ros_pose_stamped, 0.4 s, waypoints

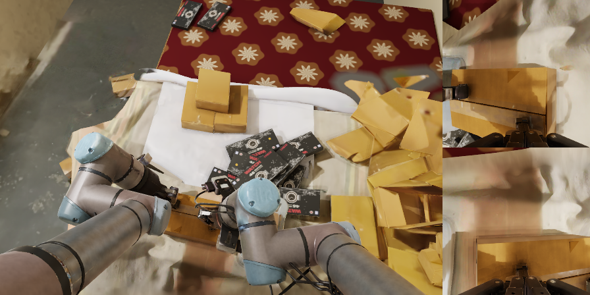R 342 54 73, 5 33 -94, 14 93 33, 0. L 396 166 74, -8 -50 -86, 13 85 -51, 0. Camera 113 15 940, 48 3 -88, 7 -100 0
right_pose: {position: {x: 0.3423, y: 0.0543, z: 0.0729}, orientation: {x: 0.075, y: 0.983, z: 0.167, w: 0.014}}
right_gripper: {position: 0.0000}
left_pose: {position: {x: 0.3959, y: 0.1662, z: 0.0738}, orientation: {x: -0.075, y: -0.961, z: 0.264, w: 0.020}}
left_gripper: {position: 0.0000}

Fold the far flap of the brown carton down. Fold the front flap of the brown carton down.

right_pose: {position: {x: 0.3424, y: 0.0541, z: 0.0708}, orientation: {x: 0.076, y: 0.983, z: 0.167, w: 0.015}}
left_pose: {position: {x: 0.3959, y: 0.1662, z: 0.0736}, orientation: {x: -0.075, y: -0.962, z: 0.262, w: 0.020}}
